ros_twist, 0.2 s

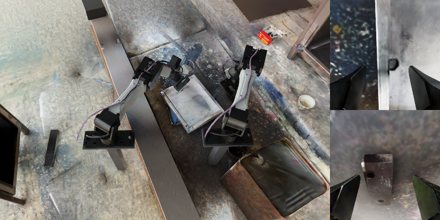R 412 -438 109, 10 3 -99, 48 -88 2, 87. L 477 -94 112, 28 -54 -80, -88 -48 1, 70. Camera -387 54 1296, 50 -4 -86, -3 -100 3

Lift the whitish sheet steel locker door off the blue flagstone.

right_twist: {linear: {x: -0.137, y: -0.001, z: -0.015}, angular: {x: 0.02, y: 0.00, z: 0.02}}
right_gripper: {position: 0.087}
left_twist: {linear: {x: -0.002, y: -0.001, z: 0.001}, angular: {x: 0.00, y: 0.00, z: 0.00}}
left_gripper: {position: 0.070}
